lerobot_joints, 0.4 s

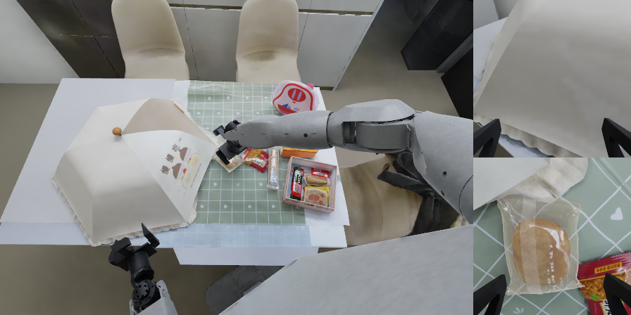R joints -41 -35 80 66 -97 -42 -31, 565 -196 71, 13 3 -99, 16 -99 -1, 85. L joints -27 5 1 -97 6 0 -1, 449 260 170, 94 2 -34, 2 -100 0, 89. Torso joints -42. Base. Head -32 64. Camera 181 19 964, 37 -23 -90, -53 -85 0
{"right_j1.pos": -41.0, "right_j2.pos": -34.8, "right_j3.pos": 79.9, "right_j4.pos": 66.0, "right_j5.pos": -96.6, "right_j6.pos": -42.3, "right_j7.pos": -31.2, "right_grip.pos": 94, "left_j1.pos": -26.9, "left_j2.pos": 5.1, "left_j3.pos": 0.6, "left_j4.pos": -96.8, "left_j5.pos": 5.5, "left_j6.pos": 0.0, "left_j7.pos": -1.3, "left_grip.pos": 99, "t1.pos": -42.4, "forward.pos": 0.0, "left.pos": 0.0, "turn_left.pos": 0.0, "pan.pos": -31.7, "tilt.pos": 64.3}

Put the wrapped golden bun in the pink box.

{"right_j1.pos": -42.7, "right_j2.pos": -33.6, "right_j3.pos": 84.0, "right_j4.pos": 64.0, "right_j5.pos": -98.7, "right_j6.pos": -40.5, "right_j7.pos": -30.7, "right_grip.pos": 95, "left_j1.pos": -26.9, "left_j2.pos": 5.1, "left_j3.pos": 0.6, "left_j4.pos": -96.8, "left_j5.pos": 5.5, "left_j6.pos": 0.0, "left_j7.pos": -1.3, "left_grip.pos": 99, "t1.pos": -42.4, "forward.pos": -0.2, "left.pos": 0.0, "turn_left.pos": 0.0, "pan.pos": -31.5, "tilt.pos": 64.4}
